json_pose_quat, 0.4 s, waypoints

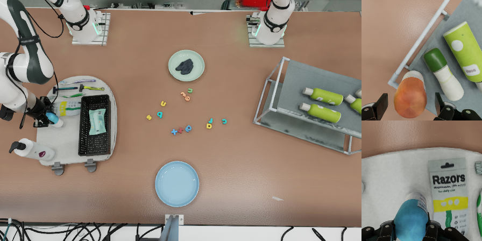R 558 -555 116, 0 0 -100, -100 1 0, 39. L 462 869 275, -2 -1 -100, 26 -97 0, 74. Camera 882 21 1035, -33 0 -95, 0 100 1
{"right": {"position": [0.558, -0.555, 0.116], "rotation": [0.000, 0.703, -0.711, 0.001], "gripper": 0.039}, "left": {"position": [0.462, 0.869, 0.275], "rotation": [0.003, 0.991, 0.132, -0.010], "gripper": 0.074}}

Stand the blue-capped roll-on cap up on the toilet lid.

{"right": {"position": [0.565, -0.555, 0.105], "rotation": [-0.001, 0.704, -0.710, 0.001], "gripper": 0.000}, "left": {"position": [0.465, 0.871, 0.268], "rotation": [-0.001, 0.992, 0.128, -0.002], "gripper": 0.073}}
